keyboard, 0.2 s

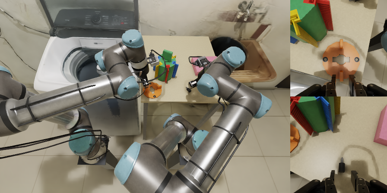R 279 652 470, -12 95 27, 91 0 41, 37. L 12 650 478, 17 98 4, 26 0 -97, 30. Camera 1611, 1 85 52, 100 -2 0

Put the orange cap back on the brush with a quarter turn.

R> x1 L> f15
